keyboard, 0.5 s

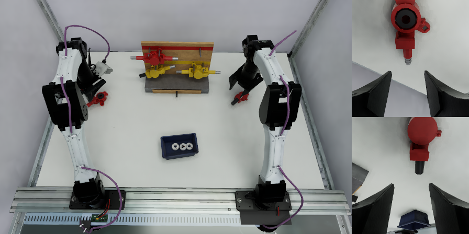R 269 856 621, 0 100 8, 68 6 -73, 55. L -385 854 597, 2 100 1, 72 -1 -69, 54. Camera 938, 0 87 50, 100 0 0

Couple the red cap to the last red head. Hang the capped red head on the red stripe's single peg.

R> s1 x1
